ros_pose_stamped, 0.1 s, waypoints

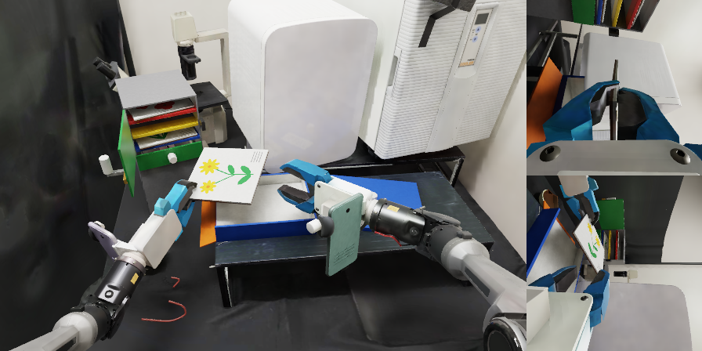R 373 -83 276, 69 72 -5, 5 2 100, 43. L 426 115 230, 89 -41 18, -10 19 98, 5. Camera -219 32 744, 79 -9 -61, -12 -99 -1
right_pose: {position: {x: 0.3732, y: -0.0831, z: 0.2757}, orientation: {x: 0.277, y: 0.671, z: 0.641, w: 0.248}}
right_gripper: {position: 0.0435}
left_pose: {position: {x: 0.4260, y: 0.1151, z: 0.2297}, orientation: {x: 0.516, y: 0.381, z: 0.371, w: 0.672}}
left_gripper: {position: 0.0050}

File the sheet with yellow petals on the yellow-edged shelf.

right_pose: {position: {x: 0.3616, y: -0.0751, z: 0.2850}, orientation: {x: 0.244, y: 0.678, z: 0.650, w: 0.240}}
right_gripper: {position: 0.0436}
left_pose: {position: {x: 0.4283, y: 0.1028, z: 0.2625}, orientation: {x: 0.538, y: 0.333, z: 0.307, w: 0.711}}
left_gripper: {position: 0.0000}
